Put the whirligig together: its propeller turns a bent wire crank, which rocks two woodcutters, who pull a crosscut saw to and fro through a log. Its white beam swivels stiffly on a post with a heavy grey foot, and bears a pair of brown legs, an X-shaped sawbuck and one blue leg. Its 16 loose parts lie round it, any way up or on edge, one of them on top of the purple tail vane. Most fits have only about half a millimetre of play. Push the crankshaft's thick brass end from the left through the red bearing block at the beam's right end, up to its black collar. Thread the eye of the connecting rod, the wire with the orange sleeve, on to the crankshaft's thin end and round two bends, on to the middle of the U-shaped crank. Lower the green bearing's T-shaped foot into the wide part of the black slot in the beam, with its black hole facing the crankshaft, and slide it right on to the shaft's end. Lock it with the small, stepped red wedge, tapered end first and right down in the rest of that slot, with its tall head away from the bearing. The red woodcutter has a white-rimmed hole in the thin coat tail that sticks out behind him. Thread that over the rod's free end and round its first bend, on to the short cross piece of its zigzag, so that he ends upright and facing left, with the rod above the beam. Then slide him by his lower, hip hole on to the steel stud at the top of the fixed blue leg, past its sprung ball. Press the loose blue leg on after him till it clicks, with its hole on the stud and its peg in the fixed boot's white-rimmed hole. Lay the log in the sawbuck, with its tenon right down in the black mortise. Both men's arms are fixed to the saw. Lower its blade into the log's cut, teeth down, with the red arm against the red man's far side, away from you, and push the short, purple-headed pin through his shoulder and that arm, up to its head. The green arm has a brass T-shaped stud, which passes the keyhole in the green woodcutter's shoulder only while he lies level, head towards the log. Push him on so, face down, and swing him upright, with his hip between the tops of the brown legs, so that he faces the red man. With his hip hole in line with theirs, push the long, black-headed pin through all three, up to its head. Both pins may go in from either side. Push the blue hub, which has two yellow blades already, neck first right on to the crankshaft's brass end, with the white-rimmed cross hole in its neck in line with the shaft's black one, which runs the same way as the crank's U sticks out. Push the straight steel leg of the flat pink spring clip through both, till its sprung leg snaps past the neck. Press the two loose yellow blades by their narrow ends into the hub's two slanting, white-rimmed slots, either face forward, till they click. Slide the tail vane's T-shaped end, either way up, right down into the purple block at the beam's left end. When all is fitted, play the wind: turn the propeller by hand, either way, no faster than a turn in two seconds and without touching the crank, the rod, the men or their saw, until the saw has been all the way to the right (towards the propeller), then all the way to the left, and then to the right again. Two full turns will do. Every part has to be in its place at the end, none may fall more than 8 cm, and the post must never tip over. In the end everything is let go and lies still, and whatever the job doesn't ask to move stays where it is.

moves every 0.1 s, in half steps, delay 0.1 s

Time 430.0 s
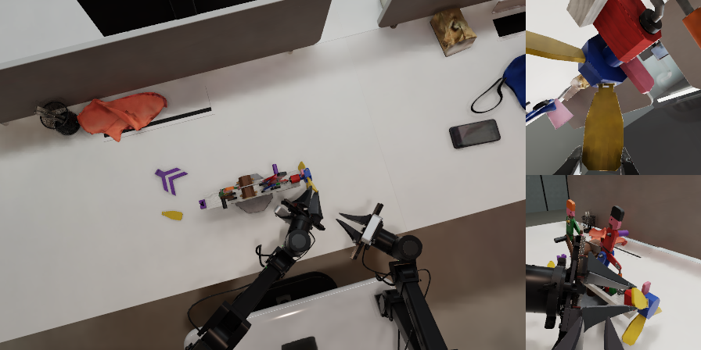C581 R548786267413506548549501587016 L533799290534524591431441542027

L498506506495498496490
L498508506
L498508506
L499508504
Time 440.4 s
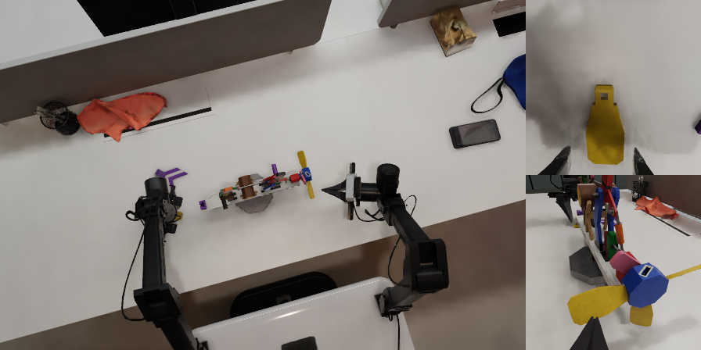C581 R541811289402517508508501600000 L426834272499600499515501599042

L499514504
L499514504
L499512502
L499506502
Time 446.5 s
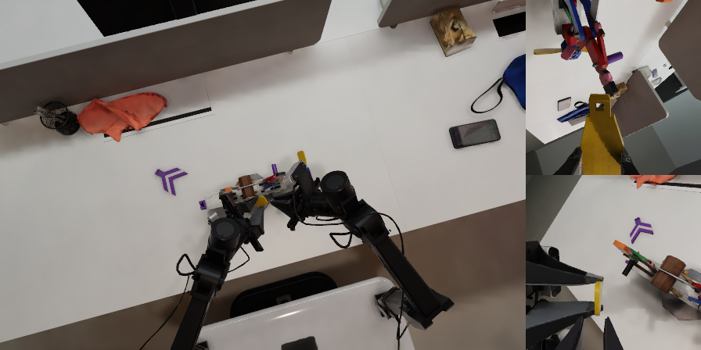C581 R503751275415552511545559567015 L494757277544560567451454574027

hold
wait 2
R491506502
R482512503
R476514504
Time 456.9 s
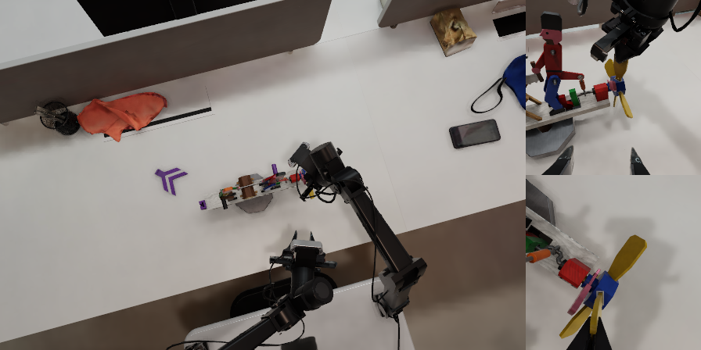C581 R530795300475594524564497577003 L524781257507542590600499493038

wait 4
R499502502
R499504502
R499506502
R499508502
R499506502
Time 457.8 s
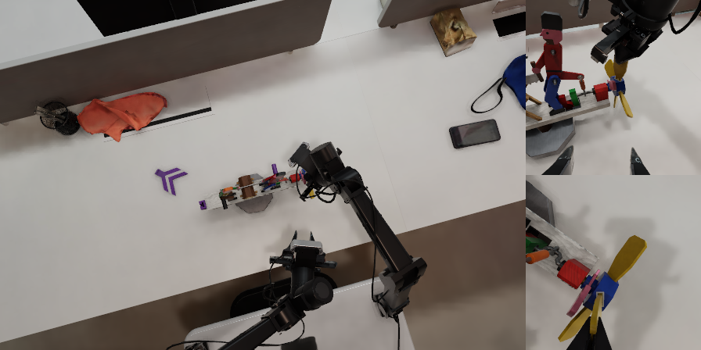C581 R530796300475594524564497577003 L524781257507542590600499493038

R500508500
R498508499498502499497
R500508500
R499508502
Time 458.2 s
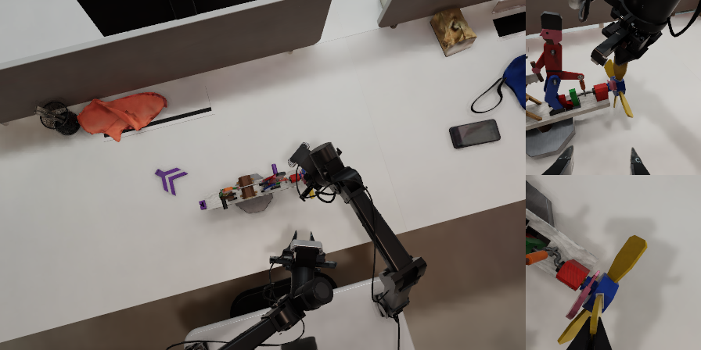C581 R530797300475594524565498576003 L524781257507542590600499493038

R499510502
R499508502
R500508500
R500508500
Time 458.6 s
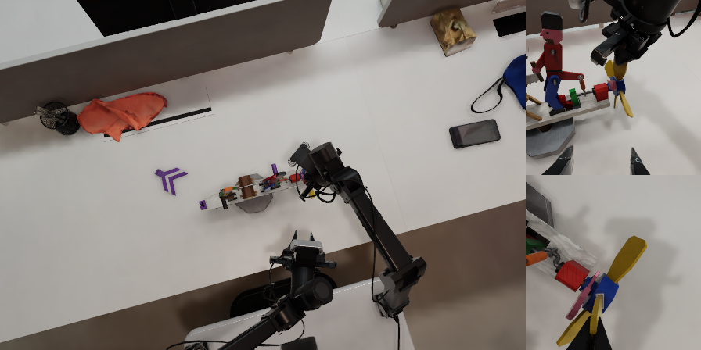C581 R530797301475594524565498576003 L524781257507542590600499493038

R500508500
R500506500
R500504500
R500504500
hold
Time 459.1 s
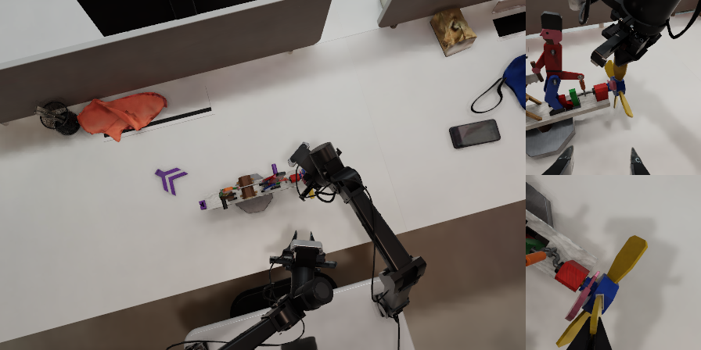C581 R530798301475594524565498576003 L524781257507542590600499493038

hold
hold
R500500500501500498514
R500500500501500498512
R500500500500500500509
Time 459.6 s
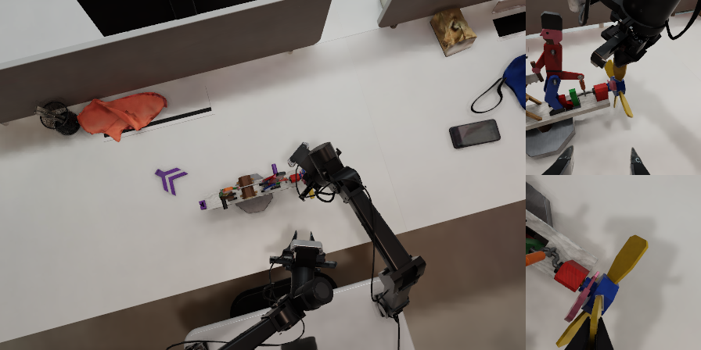C581 R530798300476594524565497576013 L524781257507542590600499493038

hold
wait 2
R502490499
R505480495
R507466491
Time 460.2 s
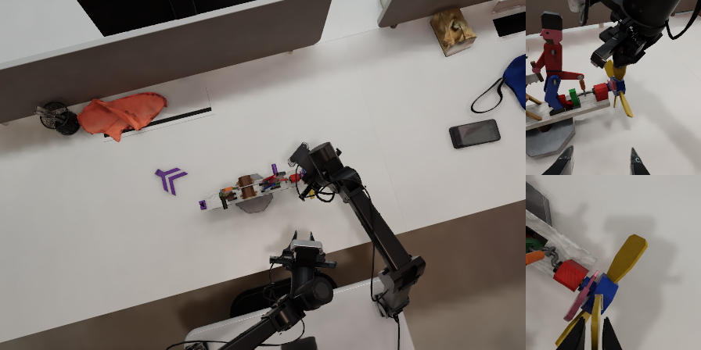C581 R531797301476594524565497576014 L524781257507542590600499493038

R510456486
R512454487
R512458487
R507476490
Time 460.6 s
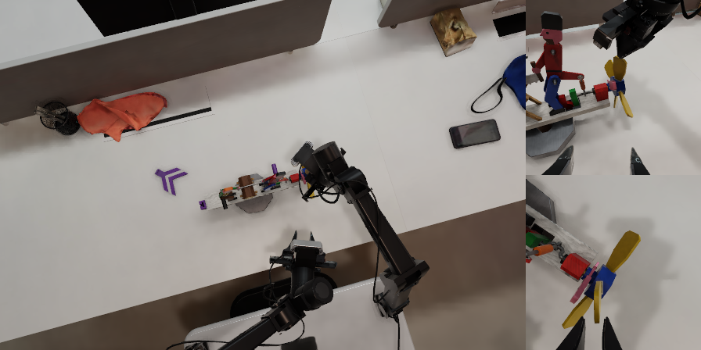C581 R532790299475594524565498576014 L524781257507542590600499493038

R502490492
R499496496
R499496496
R499496498
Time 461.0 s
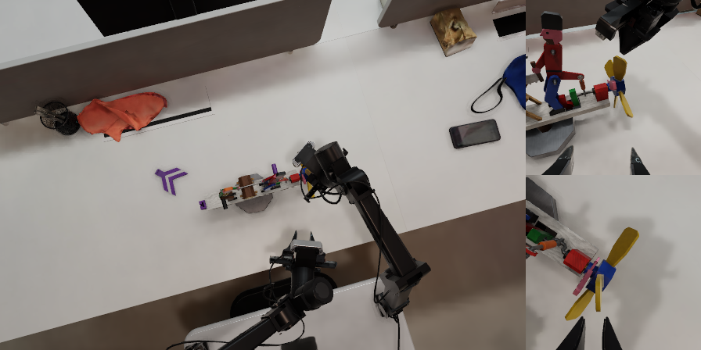C581 R533789298475594524565498576014 L524781257507542590600499493038

R499496498
R501496498
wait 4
R508490500504504514500 L479504515498498501500
R516480501508508529500 L459508528493496504500
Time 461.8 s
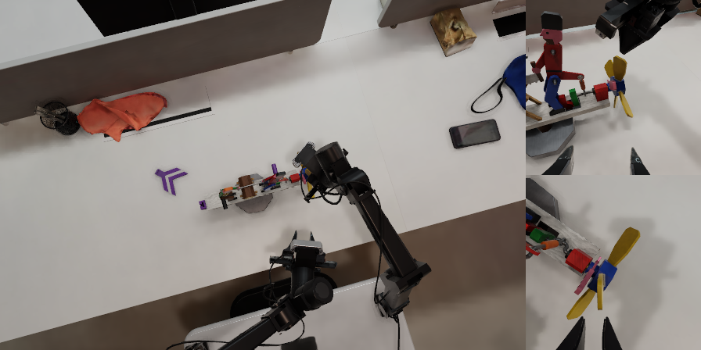C581 R533788297473593524565499576014 L524781257507543590600499493038

R525468499518510547500 L420512546487492509500
R528464498524510555500 L398516552482492513500
R527464485528506556500 L377516552480492513500
R527466479530504556500 L368520546476492512500
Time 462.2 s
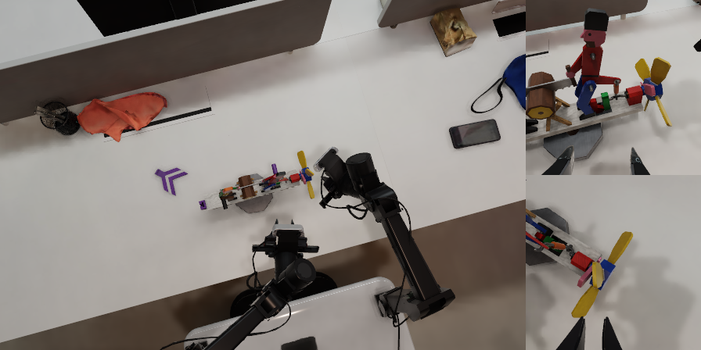C581 R541783294449578537569511572014 L505783267497551586600505501038

R529474465533500553500 L365520534476492510505
R529478456534498549500 L367524522474492509505
R527488443537494544500 L376520510476494504500
R526494439538490540500 L385520501477494502500
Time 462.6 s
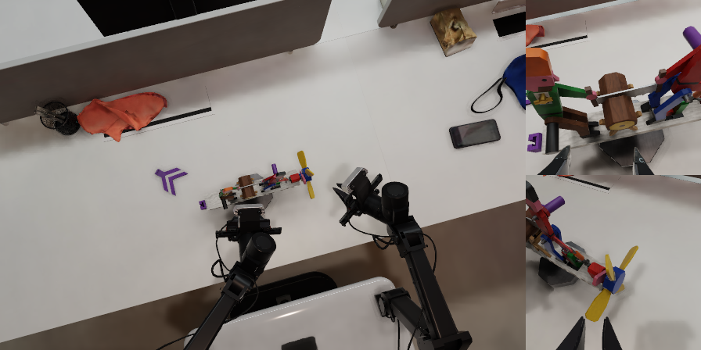C581 R548780284430551550565517574014 L479786274487562577599510508043

R515504446536488533500 L396516491479496500500
R506506456534488528500 L404516487481496501500
R499510466531490521500 L396516479480494496500
R496508472530490519500 L385520471476492495500
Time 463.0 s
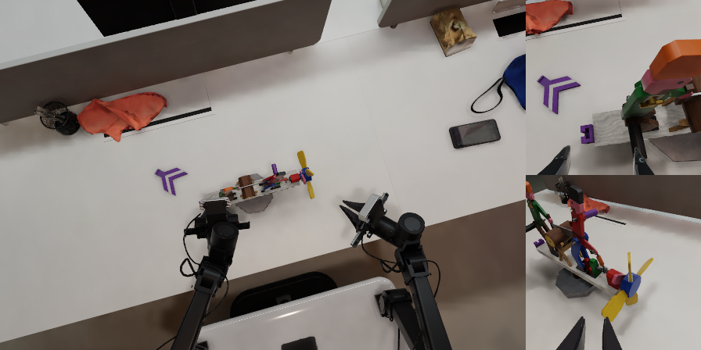C581 R550783274419526553557512581014 L458788273483570569599510514043

R492506477527490516500 L391540494477492493506
R490504478525490515500 L409558520481494493506
R490502478523490513500 L432578547486496490500
R490504476522490510500 L444584563490496491500
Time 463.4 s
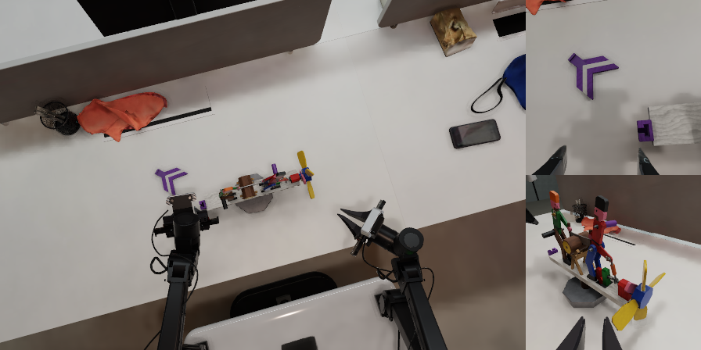C581 R549786270414511551551504586014 L438798275481579558598509520048

R494500486513494506500 L447588568494498492500
R497498495505498504500 L444592563494496492500
L451576546496498493500
L461560535498498493500
